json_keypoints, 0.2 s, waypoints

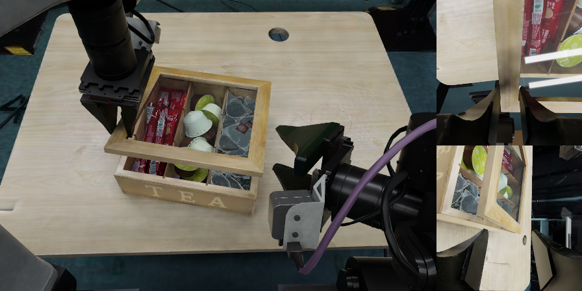R 183 -102 164, 53 78 -33, 51 2 86, 56. L 250 126 139, 0 1 -100, -20 -98 -1, 24. Camera -44 -5 557, 52 -3 -85, -3 -100 1
{"right": {"points": [119.1, -195.8, 203.2, 163.7, -103.0, 130.9, 202.5, -101.8, 196.2]}, "left": {"points": [250.6, 125.0, 259.0, 245.8, 104.6, 138.8, 254.6, 147.4, 139.1]}}

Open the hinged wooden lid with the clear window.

{"right": {"points": [138.3, -175.6, 196.9, 188.0, -83.8, 127.1, 225.9, -85.9, 190.6]}, "left": {"points": [250.4, 124.9, 272.6, 254.2, 108.8, 152.8, 260.2, 138.0, 152.8]}}
